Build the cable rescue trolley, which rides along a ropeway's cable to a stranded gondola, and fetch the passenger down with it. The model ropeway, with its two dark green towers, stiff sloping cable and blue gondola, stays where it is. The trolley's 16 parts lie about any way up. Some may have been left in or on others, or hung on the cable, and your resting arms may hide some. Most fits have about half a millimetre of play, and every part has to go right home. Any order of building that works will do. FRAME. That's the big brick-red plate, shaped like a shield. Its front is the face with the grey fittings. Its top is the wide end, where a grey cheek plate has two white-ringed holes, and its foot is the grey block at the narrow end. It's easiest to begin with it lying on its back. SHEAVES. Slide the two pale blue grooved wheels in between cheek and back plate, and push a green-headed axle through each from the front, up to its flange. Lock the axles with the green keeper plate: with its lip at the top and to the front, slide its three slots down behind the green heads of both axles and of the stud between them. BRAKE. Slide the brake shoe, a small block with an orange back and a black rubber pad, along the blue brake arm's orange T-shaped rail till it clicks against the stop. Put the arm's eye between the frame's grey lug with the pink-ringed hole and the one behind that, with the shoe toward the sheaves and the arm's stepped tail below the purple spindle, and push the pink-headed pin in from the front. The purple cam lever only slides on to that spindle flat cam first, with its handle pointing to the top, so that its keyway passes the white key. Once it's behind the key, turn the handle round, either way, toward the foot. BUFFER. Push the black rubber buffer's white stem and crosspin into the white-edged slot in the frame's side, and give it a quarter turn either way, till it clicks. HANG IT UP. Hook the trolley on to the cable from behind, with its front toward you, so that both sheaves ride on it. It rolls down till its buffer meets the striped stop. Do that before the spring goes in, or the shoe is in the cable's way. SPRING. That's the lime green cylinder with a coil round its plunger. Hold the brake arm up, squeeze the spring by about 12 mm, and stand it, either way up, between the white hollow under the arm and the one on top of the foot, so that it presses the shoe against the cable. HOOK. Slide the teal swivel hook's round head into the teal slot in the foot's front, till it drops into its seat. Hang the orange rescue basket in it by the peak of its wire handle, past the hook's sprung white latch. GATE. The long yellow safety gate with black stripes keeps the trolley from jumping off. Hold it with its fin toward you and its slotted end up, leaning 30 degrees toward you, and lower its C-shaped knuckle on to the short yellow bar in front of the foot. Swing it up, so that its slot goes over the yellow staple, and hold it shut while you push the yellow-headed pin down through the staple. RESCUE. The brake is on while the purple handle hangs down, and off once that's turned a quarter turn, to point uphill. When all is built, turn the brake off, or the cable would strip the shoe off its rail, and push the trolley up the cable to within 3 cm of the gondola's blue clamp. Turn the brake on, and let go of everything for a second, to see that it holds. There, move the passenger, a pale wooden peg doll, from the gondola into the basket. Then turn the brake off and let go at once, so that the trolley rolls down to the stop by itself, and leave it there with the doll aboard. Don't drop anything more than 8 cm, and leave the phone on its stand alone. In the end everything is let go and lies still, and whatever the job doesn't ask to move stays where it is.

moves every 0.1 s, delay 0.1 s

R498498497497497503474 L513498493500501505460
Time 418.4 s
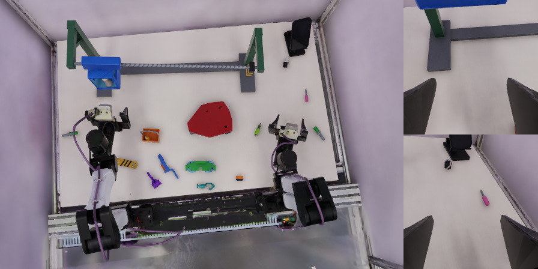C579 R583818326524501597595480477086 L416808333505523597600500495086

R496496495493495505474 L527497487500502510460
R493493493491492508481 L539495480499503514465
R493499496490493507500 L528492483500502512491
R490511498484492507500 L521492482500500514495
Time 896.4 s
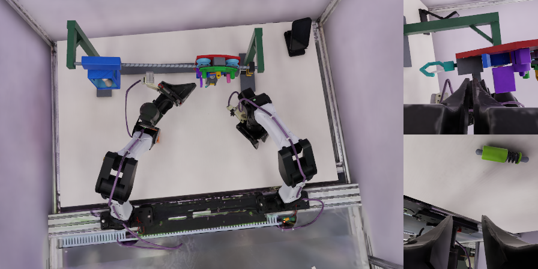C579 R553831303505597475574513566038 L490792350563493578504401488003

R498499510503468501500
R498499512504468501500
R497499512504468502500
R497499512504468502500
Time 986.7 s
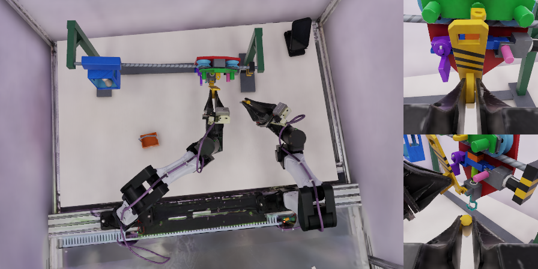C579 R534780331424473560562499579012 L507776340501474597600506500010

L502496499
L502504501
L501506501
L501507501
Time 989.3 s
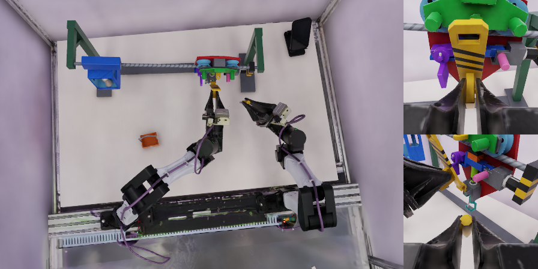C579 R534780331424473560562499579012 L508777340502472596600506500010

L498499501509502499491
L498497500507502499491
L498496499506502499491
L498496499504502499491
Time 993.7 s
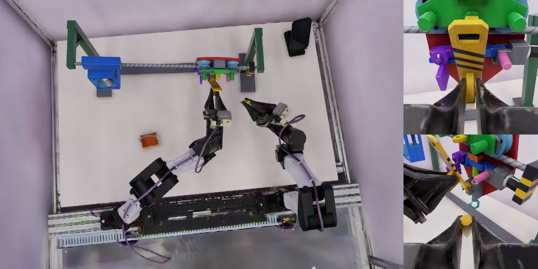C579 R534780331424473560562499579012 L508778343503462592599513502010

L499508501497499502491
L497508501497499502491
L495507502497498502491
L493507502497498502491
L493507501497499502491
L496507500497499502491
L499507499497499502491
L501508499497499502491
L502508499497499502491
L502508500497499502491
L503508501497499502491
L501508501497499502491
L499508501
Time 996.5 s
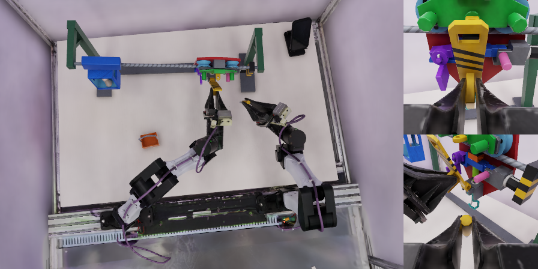C579 R534780331424473560562499579012 L508778343502462593599512503010

L500491491499505493491
L500492492499504494491
L501492493500504495491
L501493493500503496491
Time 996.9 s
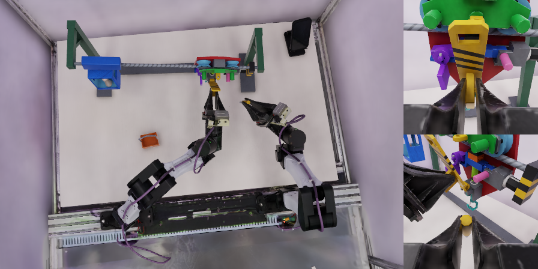C579 R534780331424473560562499579012 L507778342502464593600508501010

L502493493501503497491
L502493493501503497491
L502493493501503498491
L502493494501503498491
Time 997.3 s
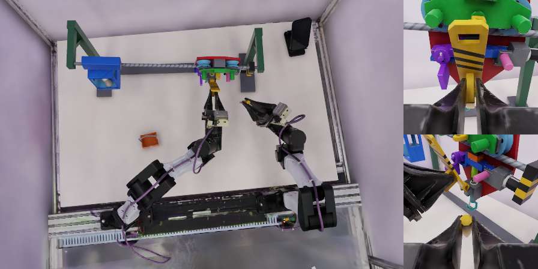C579 R534780331424473560562499579012 L507778341502464593600506500010

L502493496501502498491
L502494498
L502492499502502498491
L501483499506502496491
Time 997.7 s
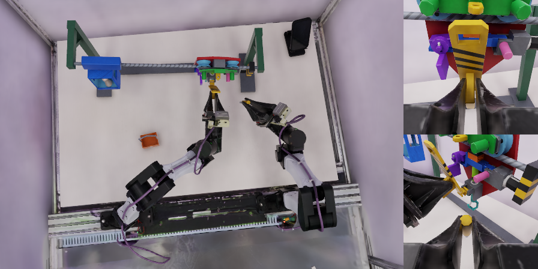C579 R534780331424473560562499579012 L507781340503469595600510500010

L501480499507503495491
L501480499507503495491
L501480499507502495491
L501482499506502496491
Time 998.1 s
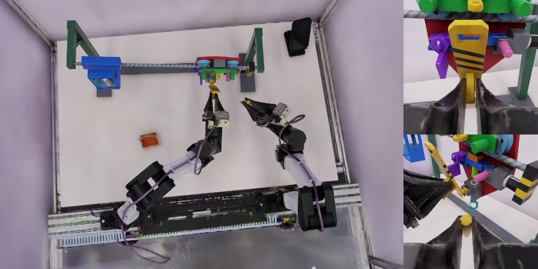C579 R534780331424473560562499579012 L507781340503469595600509500010

L501484499505502497491
L501488500503502498491
L501491501
L499496501
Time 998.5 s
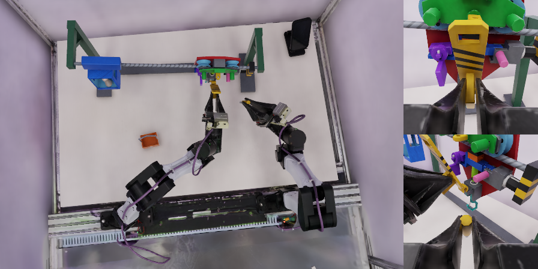C579 R534780331424473560562499579012 L508778340504464593600506498010

L498499500
L497500500
L497500500
L497500500
L497501500
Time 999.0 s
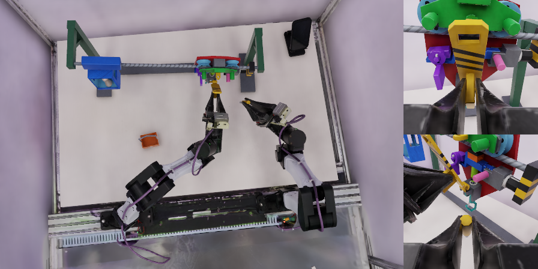C579 R534780331424473560562499579012 L509776340505463593600505497010

L498503500
L498505501
L499506501
L499505501
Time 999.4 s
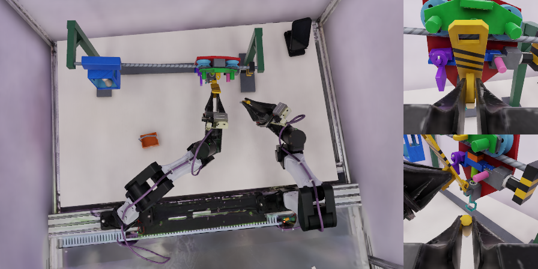C579 R534780331424473560562499579012 L508776340504464593600505497010

L500504500
L500503500
L500502500
L500502500
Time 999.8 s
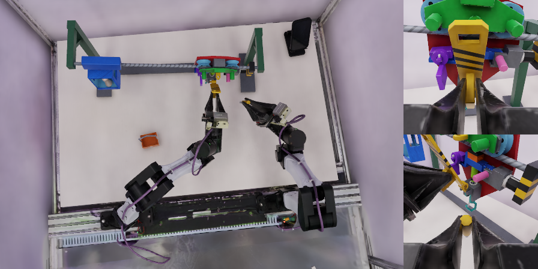C579 R534780331424473560562499579012 L508776340504464593600505498010

L501502500500499502491
L501503500500498503491
L501503501500497504491
L501503502501496505491
L502502502501496506491
L503503502501496506491
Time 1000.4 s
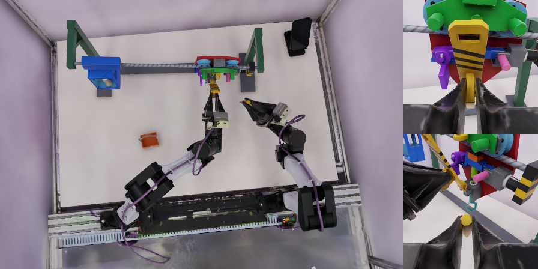C579 R534780331424473560562499579012 L507776340502465593600508500010

L504505502501496507491
L505507502500496507491
L506509502500496507491
L507510502500497507491
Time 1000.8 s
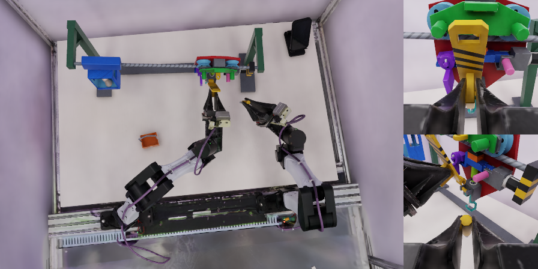C579 R534780331424473560562499579012 L506775340501464593599511504010

L509512501500497507491
L509511501500497507491
L509511501501497507491
L508510501501497507491
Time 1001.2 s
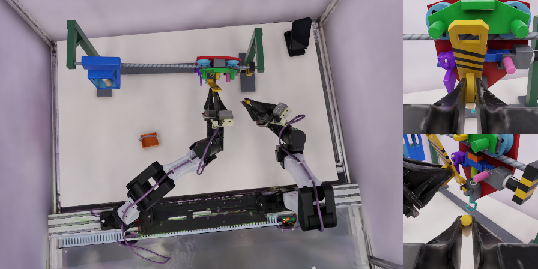C579 R534780331424473560562499579012 L507775341499464593598517507010

L508510501501497507491
L508509500500497506491
L508509500500498505491
L507509500500498504491
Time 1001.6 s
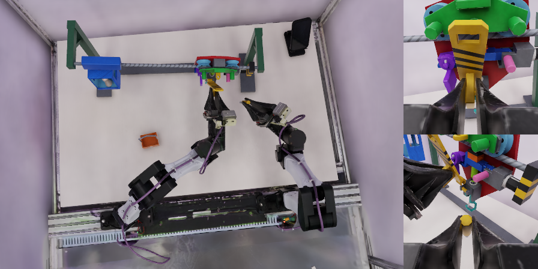C579 R534780331424473560562499579012 L507775341499464593597520509010

L507510500500499503491
L507510501
L507510501
L507510500
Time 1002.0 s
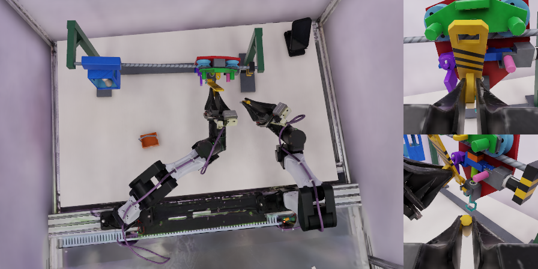C579 R534780331424473560562499579012 L507776341498464593597522511010

L504506500
hold
hold
hold
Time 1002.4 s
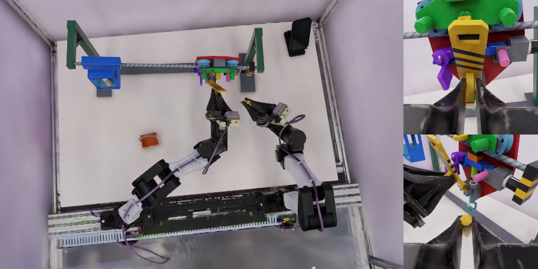C579 R534780331424473560562499579012 L509778341499464593597523510010

hold
L501499500
L502498499
L502498499
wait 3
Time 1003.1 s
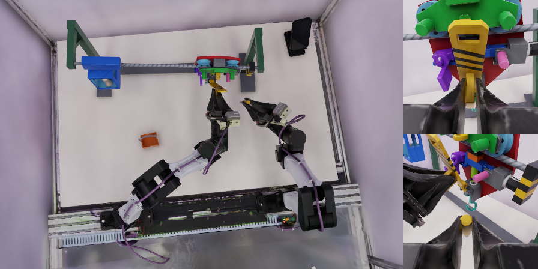C579 R534780331424473560562499579012 L509777341498464593597523511010

hold
L500503502
L499504503500501501491
L499506504
L499506504
L499506504500502501491
L500505504
L501505503500503500491
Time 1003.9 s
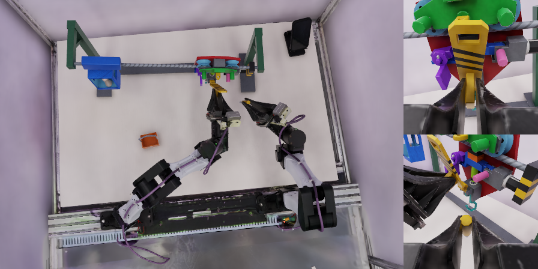C579 R534780331424473560562499579012 L509778341499464593597523510010

L502505503500503499491
L501506504500504498491
L500507504500504497491
L499507505500505497491
L498508505500505497491
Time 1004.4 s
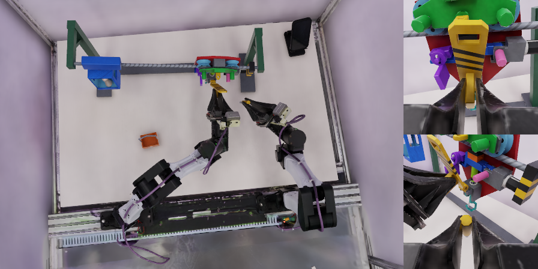C579 R534780331424473560562499579012 L510778341499464593597521509010

L497509505500505497491
L497510504500506497491
L497511504500506497491
L496511504499506497491
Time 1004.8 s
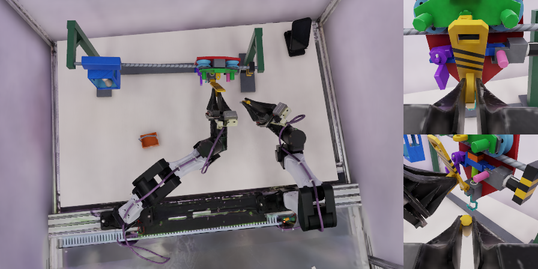C579 R534780331424473560562499579012 L509778342499463593598517508010

L498511504499505498491
L498511503498504500491
L499510502498503501491
L500510502498503501491
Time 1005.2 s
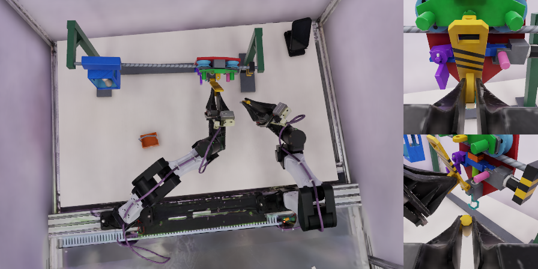C579 R534780331424473560562499579012 L508778342499462593599514506010

L500510502498503502491
L500510502498503502491
L500510502498503502491
L500509502497502502491
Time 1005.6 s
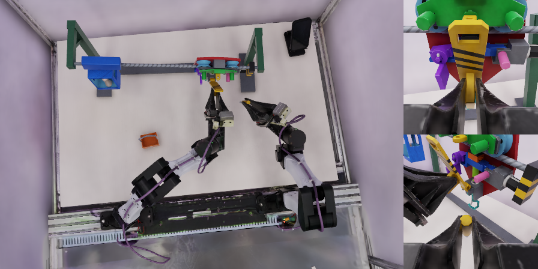C579 R534780331424473560562499579012 L508779342501461592599514505010

L501508501497501502491
L501508501496500502491
L501508501497499502491
L501508502497499503491
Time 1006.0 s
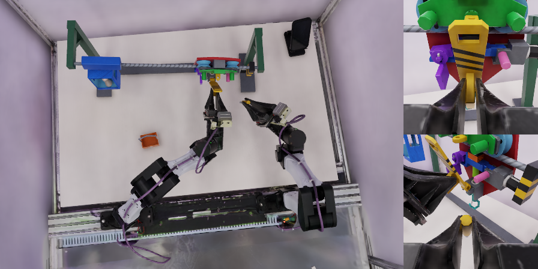C579 R534780331424473560562499579012 L508779342502461592599512503010

L500508502497499502491
L500508502497499502491
L503508501497499502491
L504508500498499502491
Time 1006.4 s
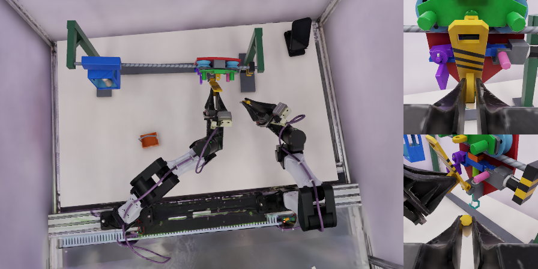C579 R534780331424473560562499579012 L508779342502461592599512503010

L505508501498499502491
L505508501498499502491
L503508502498499502491
L500508503498499502491
L499508503498499502491
L497508502498498502491
L497507502498499502491
L497507501498499502491
L498507501498499502491
L501507500498499502491
L502508500497499502491
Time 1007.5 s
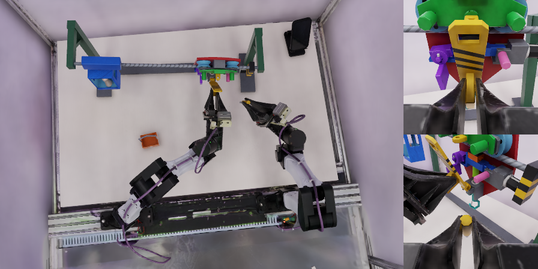C579 R534780331424473560562499579012 L508779342503461592599513502010

L503508500497499502491
L501508501498498502491
L501507502498498502491
L501508502498498502491
L500508502498498502491
L501508502498498502491
L501508502498498502491
L501507501498498502491
L501507501498498502491
L502504500498497504491
L503502499498496505491
L503499497498494507491
L504497495499493507491
L504495494499493507491
L503492494500493507491
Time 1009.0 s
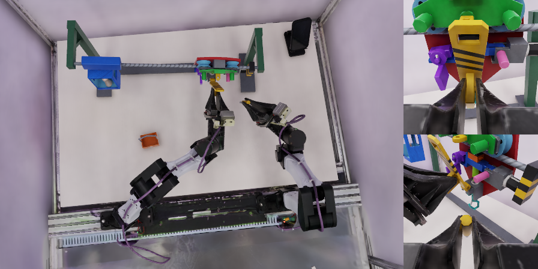C579 R534780331424473560562499579012 L509778342502463593598517505010

L501493495501494505491
L500494496502495503491
L499495496502496501491
L499495497502497500491
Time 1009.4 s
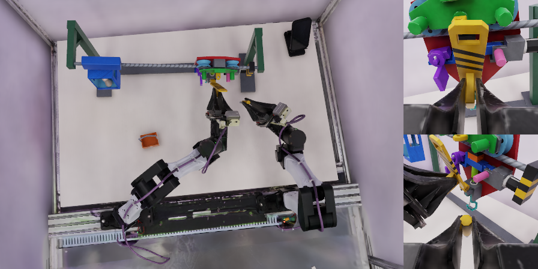C579 R534780331424473560562499579012 L510778341502465594597524507010

L498495497502497499491
L498495497502497498491
L498495497502498498491
L497495497502498498491
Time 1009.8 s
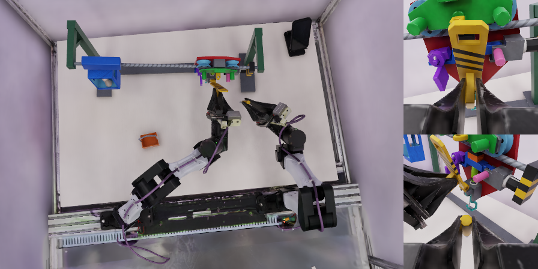C579 R534780331424473560562499579012 L510778341501465594596525509010

L497495498
L497495499
L497493500
L498489500503501497491
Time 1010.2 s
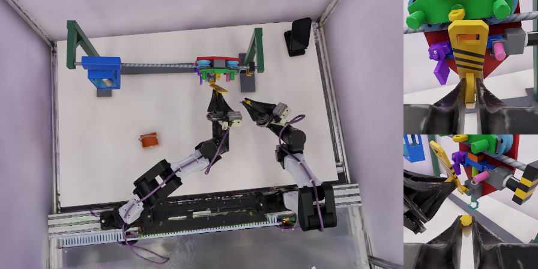C579 R534780331424473560562499579012 L510780341498466594596526511010

L498487500504502497491
L499487500504502497491
L499487499503502497491
L501488498503502497491
L501488498503502498491
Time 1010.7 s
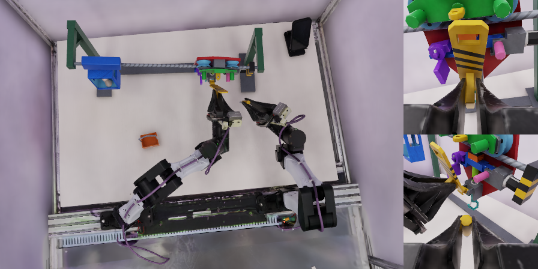C579 R534780331424473560562499579012 L510780341498466594596526511010

L500489498503502498491
L500490499502502498491
L500492499
L500493499
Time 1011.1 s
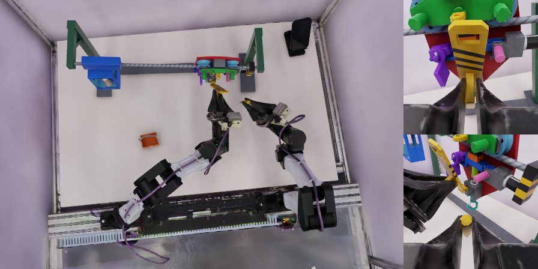C579 R534780331424473560562499579012 L510779340499465593596524510010

L500494499
L500496500
hold
L500503501
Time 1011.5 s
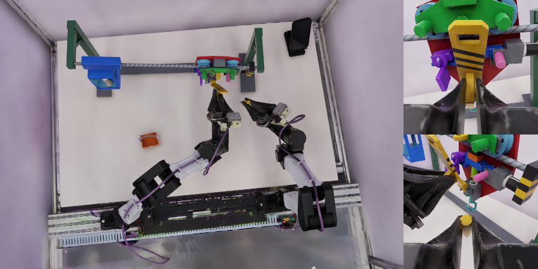C579 R534780331424473560562499579012 L510777340499463593597523510010

L500504501
L500504501
L497505502
L495506503
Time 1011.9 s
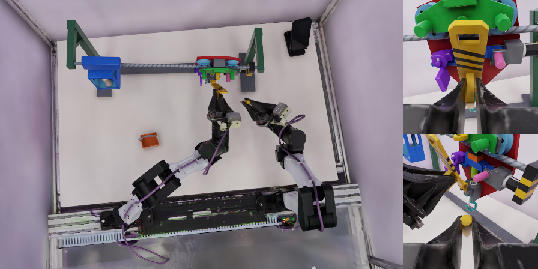C579 R534780331424473560562499579012 L510777340500463593597523509010

L494506503499498501491
L495506503
L496505502
L497505501
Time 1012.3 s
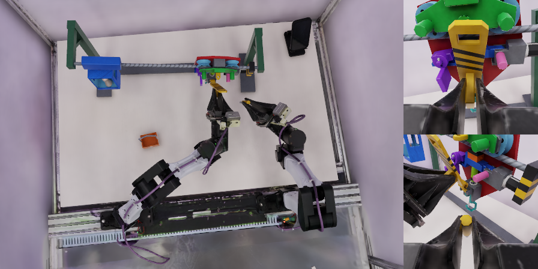C579 R534780331424473560562499579012 L509777341499463593597522510010

L497505501
L497506501
L497505501
L497505501
L498505501
L498505500
L499504500
L499503500
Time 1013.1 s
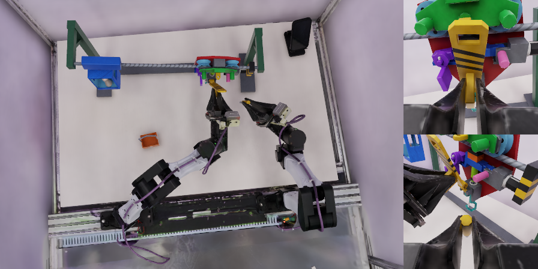C579 R534780331424473560562499579012 L509778341499464593597523510010

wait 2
L502500499
L504499498500500500491
L503499498
L503499498
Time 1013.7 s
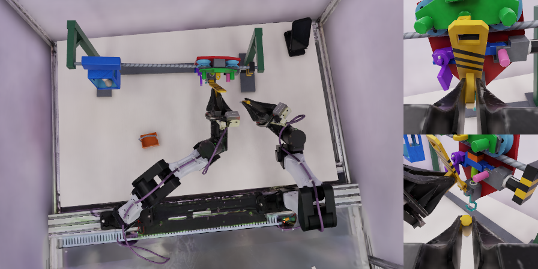C579 R534780331424473560562499579012 L509778341499464593597524510010

L503500498
L503500498
L503499499
L501499499
L501499500
L503499499
L505498499
L505498499
L505498499
L506500499
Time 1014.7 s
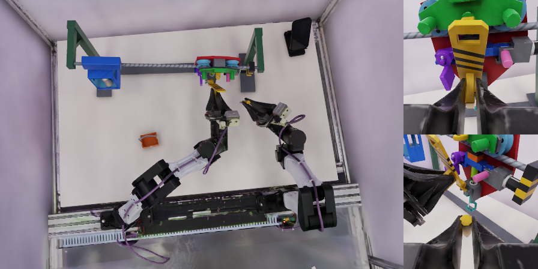C579 R534780331424473560562499579012 L508777341497464593597523512010

L507500499
L507500499
L507500499
L507500499
L505501500
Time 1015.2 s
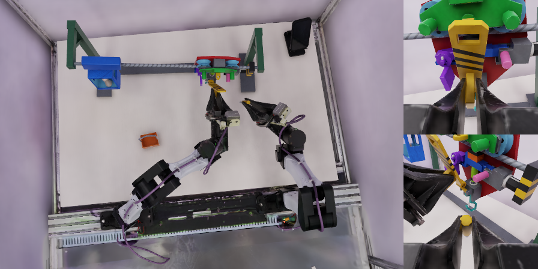C579 R534780331424473560562499579012 L509777340497464593597523512010

L504502501
L503503501
L503503501
L502502501
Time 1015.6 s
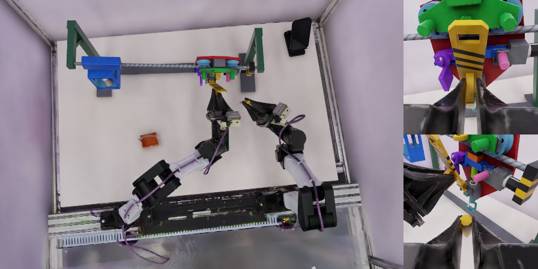C579 R534780331424473560562499579012 L509777340497464593597522512010

hold
hold
hold
hold
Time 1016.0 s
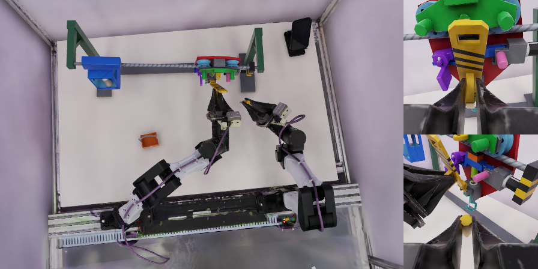C579 R534780331424473560562499579012 L510777340498464593597523511010

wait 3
L498502502
L496503503500501500491
L495505504
L495506504500502500491
